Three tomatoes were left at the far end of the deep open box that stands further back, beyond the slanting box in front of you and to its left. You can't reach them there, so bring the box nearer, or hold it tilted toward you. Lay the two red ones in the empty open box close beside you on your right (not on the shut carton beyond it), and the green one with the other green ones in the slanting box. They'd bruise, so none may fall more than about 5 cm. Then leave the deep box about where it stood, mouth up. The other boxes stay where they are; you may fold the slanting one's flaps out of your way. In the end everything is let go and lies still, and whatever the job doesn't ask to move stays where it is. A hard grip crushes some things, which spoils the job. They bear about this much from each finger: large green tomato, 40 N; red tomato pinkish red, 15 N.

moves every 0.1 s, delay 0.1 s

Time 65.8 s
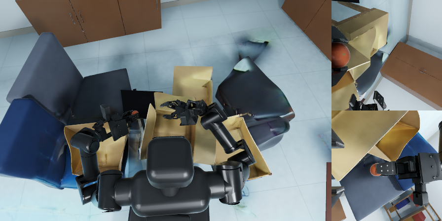C559 R489734393405531510480420556056e590751327 L455739393572526564568459440035e408760293

R497484506506496505500 L529482503501505496500e495494514
R498485505505496505500 L529486504501505496500
R499490503503498503500 L519492502501504497500
R500493503502498502500 L517492501501503498500
R499493503503498502500 L517492503501502498500e496496507
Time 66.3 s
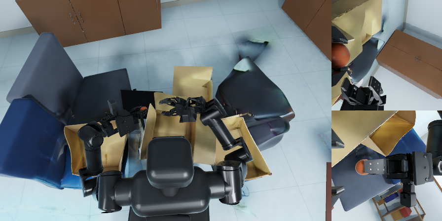C559 R487728394403523506483415549056e587750331 L467732395578520559561457434035e409759300

R499493503503498502500 L520491502501503497500e495495507
R500495502 L511497501
R500497502 L509497501500502499500
R499497501501499501500 L509495501
R499496501 L510495501501502499500
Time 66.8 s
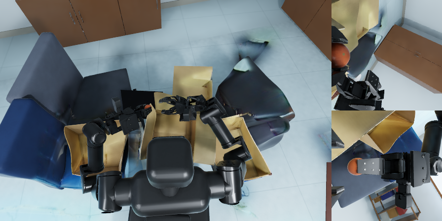C559 R487726395402520505484413546056e586749332 L473729396580517557558456432035e408758302

R500497501501499501500 L509496500e496497503
R500497501 L507497502e495497502
R500498501 L505498501
R500497501501500501500 L506498501500501499500
R500497501 L506497501
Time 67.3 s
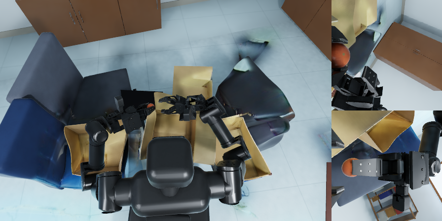C559 R487725395402519504485412545056e585749333 L477727397582515556556456430035e408757304

R500498501 L505498500
L503499500
hold
hold
hold
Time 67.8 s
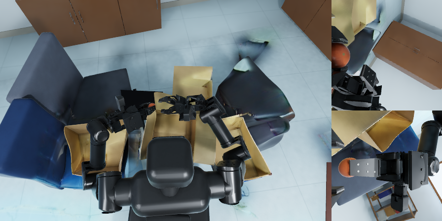C559 R487725395402519504485412545056e585749333 L479727397582514555555455430035e409757305

hold
R496500501500500501495
R491501500500500501495
R482503500500499500494
R475504500
R474504500
R476504500
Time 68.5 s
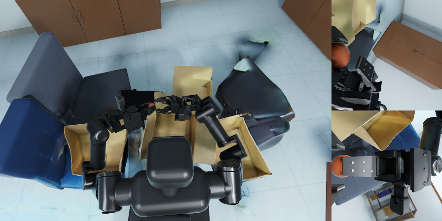C559 R479726396402518504486411544050e581750335 L479727397582515555555455430035e409757305

R483503500
R489502500
R495502500500500500495
R498501500500500500495
R499501500500500500494
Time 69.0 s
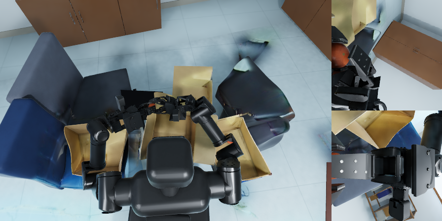C559 R473727396402518504486411544047e576750336 L479727397582515555555455430035e409757305

R499501499499500500494
R499501499499500500494
R499501499500500500494
R500500499500500500494
R500500499500500500494
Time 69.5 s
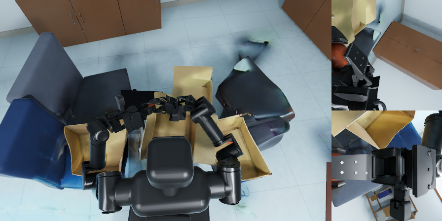C559 R473727396402518504485412544039e576750336 L479727397582515556556455430035e409757305

R500499499500500500494
R500499500500500500494
R500499500500500500494
R500500500500500500494
R500500500500500500495
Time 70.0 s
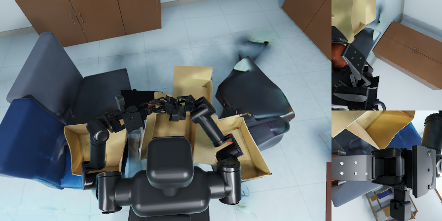C559 R473727396402518504485412545033e576750336 L479727397582514556556455430035e409757305

R500499500500500500507
L500500500500501500516
L500500500500501500516
L500500500500500500512
L498499501
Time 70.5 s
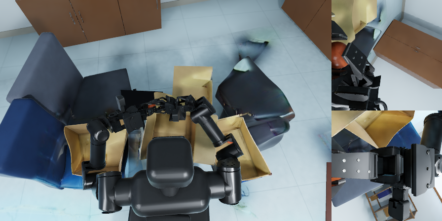C559 R473727396402518504486412544033e576750336 L479727397583515555555455429049e409757305

L499499501
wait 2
R503501500 L497499499
R507500500 L495499498
R516500498499501500500e515498495 L491499494
R522501496498502500500e520499490 L487499491
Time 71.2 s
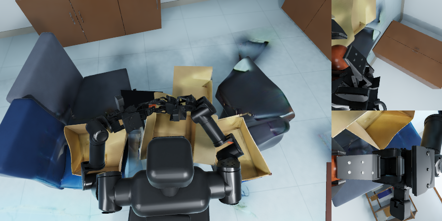C559 R475727396402518504486412545033e578750335 L477726397582514555555455429050e408757304

R529505495497505499500 L481498489
R532507493495506499500 L478497487
R534509492494507500500 L477498486e480493482
R534511491494508500500 L476500487500499502500e480492481
R534512491494508499500 L477505489500498505500
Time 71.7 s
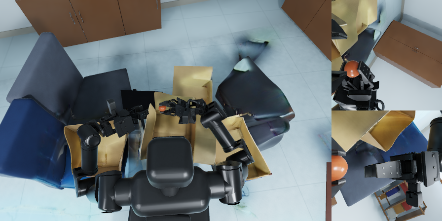C559 R489728394403519512490415552033e590751327 L468725390582515555555455429050e402755298

R533511490494508499500 L478509490500498506500
R533510491494508499500 L479514492499498508500
R534511490494508499500 L478518494499497511500
R534512491494508499500 L479519495499497512500e481486484
R534512490493508500500 L479520495499496512500e481485482
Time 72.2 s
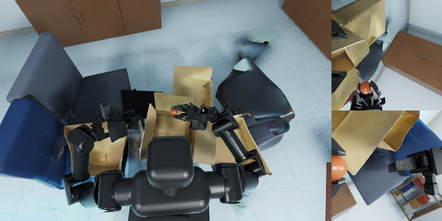C559 R505733391405522523496421561033e602750312 L457731386577527558564463432050e395751290

R533511490493508500500 L479521495499496512500
R534512490493508499500 L480521495499497512500
R534512491494508499500 L480520495499497512500
R534511491494508499500e508495468 L480520494499497512500
R533511490493508499500e506496468 L480520494499497511500
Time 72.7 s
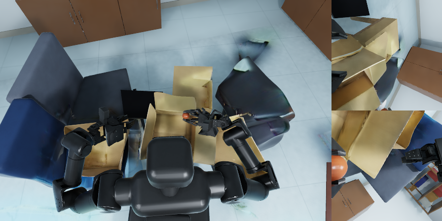C559 R522737387409526533505428569033e610747297 L447741384566543562574476438050e388745282

R533510490493508499500 L479521494499496511500e489487482
R533511491493508499500 L479521494499496512500e489486483
R534512491494508499500 L479520494499497512500
R534512491493509499500 L480520495499497512500
R533513492492510500500 L480520495499497512500
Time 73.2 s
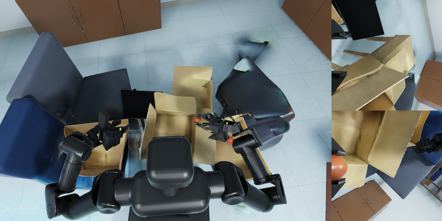C559 R538742384415532542514436575033e613744283 L436751381551556565582491443050e384739275

R532514493491511500500 L480520494499497512500
R532516493490512499500 L480520494499497511500
R531516494490513499500 L480521494499497511500
R530516494490513499500 L480521494499496512500
R530516494490513499500 L480520494499496512500
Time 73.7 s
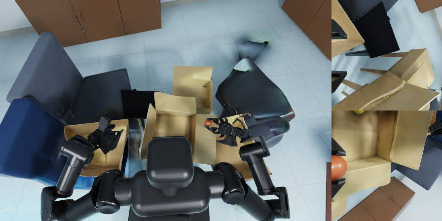C559 R554749382426541553529448580033e612742271 L425761378534567566585508448050e382735269

R531516494490513499500 L480520493499497512500
R531516494490513500500 L481520493499498511500
R531516494489513500500 L482520492499498511500
R530516494489513499500 L482518489499500510500
R530515494490513499500 L484516486498502509500
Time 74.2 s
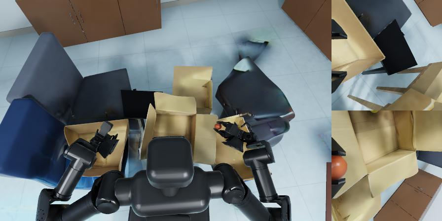C559 R570758381440553560547462580033e610741263 L415770375516573567584525452050e380731264

R530515494491513499500e496500493 L485512481499505508500
R531515495490513499500 L487508478499507507500
R529515495490513499500 L487508474498508507500
R528516495490513499500 L487506474499509506500
R524519494491511499500 L487506473499510506500
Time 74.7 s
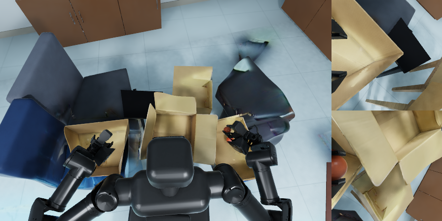C559 R585766379456565562565475572033e610740261 L408775365514576564574534443050e380721252

R521522493492510499500 L486507472498510506500
R517528491492510499500 L486507473498510506500
R513531490493509499500 L485507473499509506500
R510533489493508500500 L484507473499509506500
R510534489492508500500 L485507473498509506500
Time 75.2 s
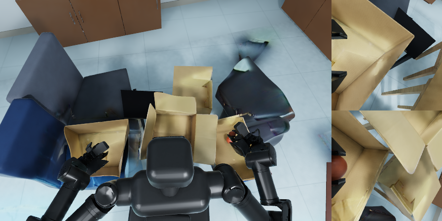C559 R595778376468574560576482562033e609740260 L403777352518578560558541430050e385711238

R510535489492509500500 L484506474499509507500
R510534489493509500500 L485506474499509507500
R509533490493508500500 L485507473498509506500
R510532490493508500500 L485506473498509506500
R510532491493508500500 L484506473499509506500
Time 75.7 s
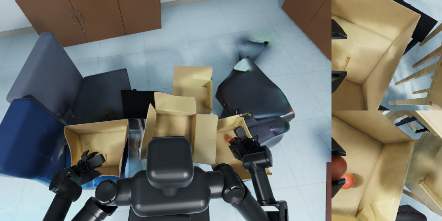C559 R600794371478581554585488552033e607743260 L397779339519581555540545420050e391703229

R510533490493509500500 L484506473499509506500
R509532491493509500500 L483506473499509506500
R509532491493508500500 L484506474499509506500
R509532492494508500500 L484506474498509506500
R509533491494508500500e489513507 L485506474498509506500
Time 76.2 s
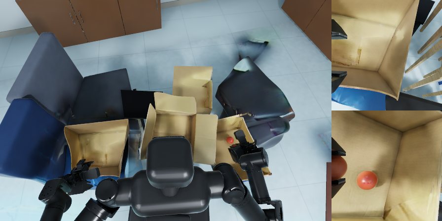C559 R606810367487587547591492540033e604746262 L391782326520584550520547414050e396696224

R504520495496505500500 L489503484499505504500e506498495
R501518498497504501500 L490503486500504503500e505500495
R502519499497504500500 L492502487500506504500
R503522496497504500500 L490503485499505504500
R501512499 L494502491500503502500
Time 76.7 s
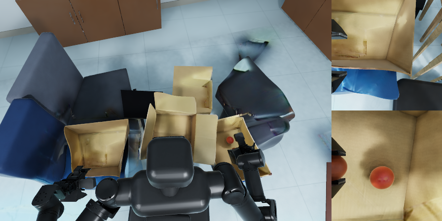C559 R609821365492591542595494531033e601751265 L387784317519586546506546412050e398694222

R500510499499501500500 L494502492500502502500
R500510500499502500500 L495502493500502502500
R499512500 L495501493499502501500
R499510500499501500500 L496501494499502501500
R500508500 L496501495
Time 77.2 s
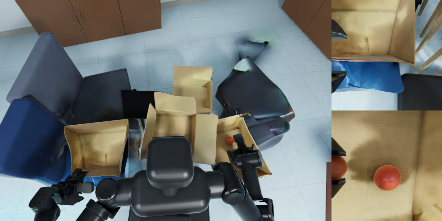C559 R609827364493591540596495529033e599752266 L385784314519587545501546411050e399693221

R500506500499501500500 L498501496500501501500
R500506500 L497501495500501501500
R499507500 L497501495500502501500
R499506500499501500500 L496501496
R500504500499501500523 L498501498
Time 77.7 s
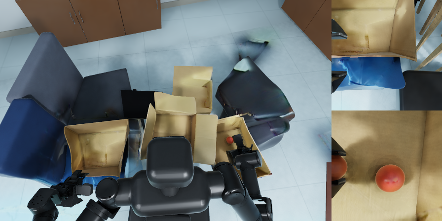C559 R609830364494592539596495528033e598753268 L384785312519587544498546411050e399692221

R500501501500500500523 L499500499
R500501500500500500517
R500500499500500500505
hold
hold
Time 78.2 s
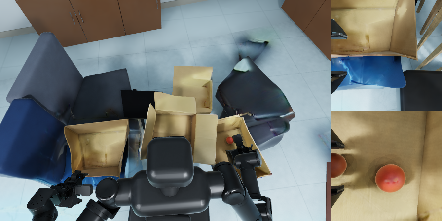C559 R609830365494592539596495527055e598754268 L384785311519588544497546411050e399692222

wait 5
R500497500 L500504502
R499495501 L500507503
R499488501 L500515508
R499482501 L500522511
R499474503 L501525513500500500477
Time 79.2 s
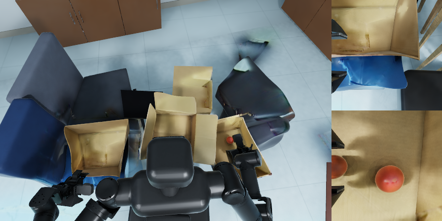C559 R609827364494592539596495527055e599753268 L384789313519588544497546411050e396694223

R498470503 L501526513500500500477
R497468504502498500500 L501525513500500500483
R496469505502497500500 L501524511500500500495
R495470505503495500540 L501518508
R494469508505493500540 L500512505
